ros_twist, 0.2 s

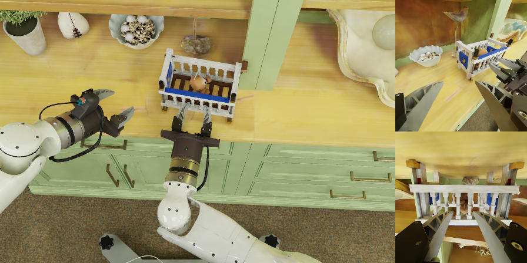R 566 -23 93, 98 -18 -3, 18 98 0, 38. L 561 166 140, 67 -56 -49, -64 -77 -1, 61. Camera 85 -26 1048, 40 0 -92, 0 -100 0

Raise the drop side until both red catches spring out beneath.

right_twist: {linear: {x: -0.037, y: 0.003, z: 0.005}, angular: {x: 0.00, y: 0.00, z: 0.00}}
right_gripper: {position: 0.039}
left_twist: {linear: {x: 0.000, y: 0.000, z: 0.000}, angular: {x: 0.00, y: 0.00, z: 0.00}}
left_gripper: {position: 0.062}
